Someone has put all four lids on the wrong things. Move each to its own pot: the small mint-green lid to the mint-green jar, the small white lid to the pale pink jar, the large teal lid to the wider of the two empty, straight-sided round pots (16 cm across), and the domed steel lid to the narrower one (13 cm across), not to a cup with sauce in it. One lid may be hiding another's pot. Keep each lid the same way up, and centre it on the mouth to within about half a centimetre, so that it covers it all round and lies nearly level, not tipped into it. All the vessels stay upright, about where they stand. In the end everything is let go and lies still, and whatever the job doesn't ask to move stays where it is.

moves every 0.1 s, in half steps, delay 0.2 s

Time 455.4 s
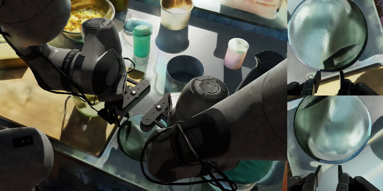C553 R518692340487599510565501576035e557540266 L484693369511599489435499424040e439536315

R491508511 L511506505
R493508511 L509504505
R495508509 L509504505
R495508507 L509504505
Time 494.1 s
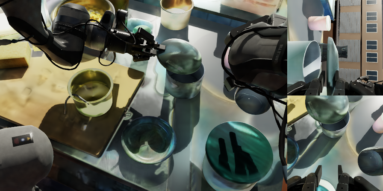C553 R560650371482593532587500549035e571534247 L518664419598512482511401497023e416566360

hold
R500498496
R500498496
R500498496
R500498496
R500498496
R500498496 L502514500
R500498496 L506528497
R500498496 L508544497500500498490
R500498496 L511558495
R500498496 L510560497
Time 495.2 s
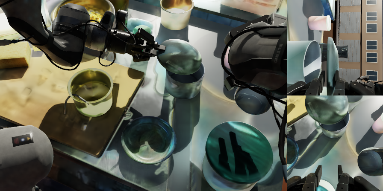C553 R560650371482593532587500549035e570534247 L518666418598512482511401498023e415568361

R500498496 L510556501
R500500496 L507546507
R500500496 L505538511
R500502496 L503528512
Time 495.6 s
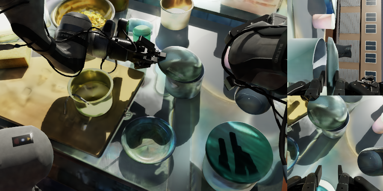C553 R560650371482593533587500549035e571534246 L519671416598510482510401499023e415571363

R500502496 L503522512
R500502496 L503520510
L503518510
L503518508
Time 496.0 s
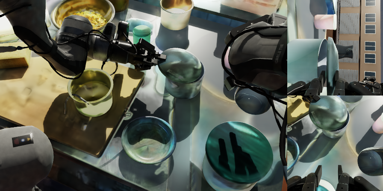C553 R560650371482593532587500549035e571534246 L519673417598510483510400499023e415573364

L503518508
L503516506
L502512504
L500506500
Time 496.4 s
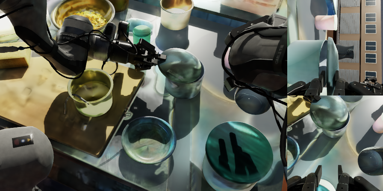C553 R560650371482593532587500549035e571534246 L519675417598511483510401498023e415573364

hold
L496500497
L496500497
L496500497
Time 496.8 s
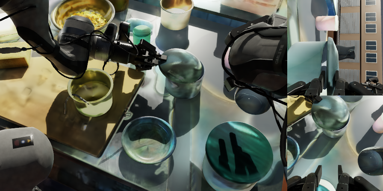C553 R560650371482593532587500549035e571534246 L520676418598511482510401497023e416575365

L496500497
L496500497
L498500496
L498500496
L498500496
L498500496498500500533
L498500496498500500533
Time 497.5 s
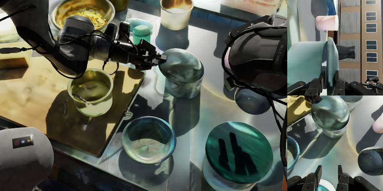C553 R560650371482593532587500549035e571534246 L520676418598511482511401497023e416575365

L498500496498500498532
L500496498498500498523
L504494498498500498513
L504492498
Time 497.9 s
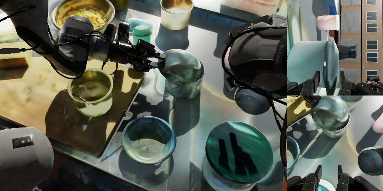C553 R560650371482593532587500549035e571534246 L519677418598511482511401497053e416575365

L504492500
L504492500
L504492500
L502494500
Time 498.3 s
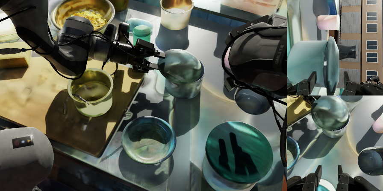C553 R560650371482593532587500549035e571534246 L519676418598511482511401498057e416575365

L500496500
hold
hold
hold
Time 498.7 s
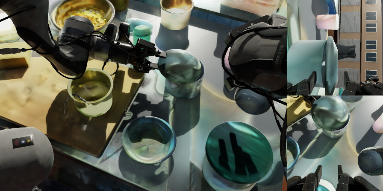C553 R560650371482593532587500549035e571534246 L519676418598511481510401498057e416575365

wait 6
L488498501
L472498505
L459498507
L451498508
L458492503
L470484502500506504500
L486472498500508504500
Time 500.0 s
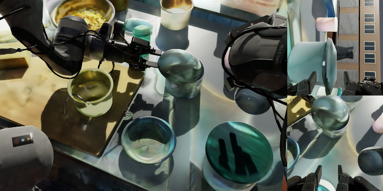C553 R560650371482593532587500549035e571534246 L515675420598509483509400498057e413575365

L496464498503510506500
L500464498503510506500
L502468500503508508500
L502480498501508506500
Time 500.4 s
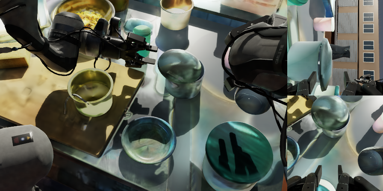C553 R560650371482593532587500549035e571534246 L512671420598508482508400498057e412573363

L502492496501506506500
L501502494501506506500
L501506494500504504500
L501506494500504504500
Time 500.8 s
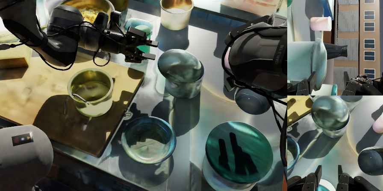C553 R560650371482593532587500549035e571534246 L512666421598509480509400498057e413570362

L501506494500504504500
L502506496
L500506498
L498504502
L498502504
